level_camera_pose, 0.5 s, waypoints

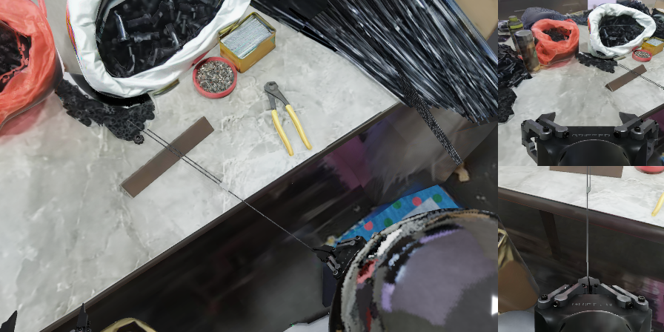R 127 1159 319, -55 74 38, 57 0 82, 3. L -309 970 178, -10 57 82, 99 1 11, 102. Camera 1154, 0 92 39, 100 0 0
R532790330445574538557500582003 L423742295490557582599501511102

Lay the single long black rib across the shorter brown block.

R531792330445575538558500582000
